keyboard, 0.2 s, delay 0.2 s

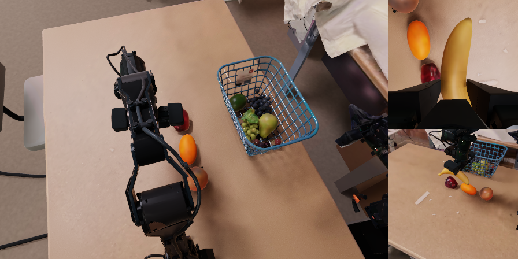R -116 647 356, 0 98 19, -99 2 -11, 36. Camera 842, 1 88 47, 100 -1 0

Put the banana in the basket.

> d40 r26 w8 i1 x36
